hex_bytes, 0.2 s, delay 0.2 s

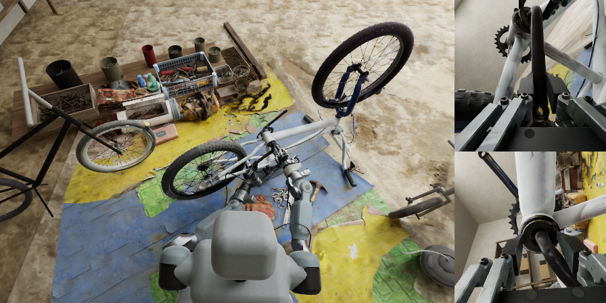R 263 1195 773, -41 5 91, -13 99 -11, 44. L 166 1256 695, 41 -7 91, 57 80 -20, 15. Camera 1635, 0 85 52, 100 0 0

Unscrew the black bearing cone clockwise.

7F17FC8087F47F92987B1800800800800800800FFF
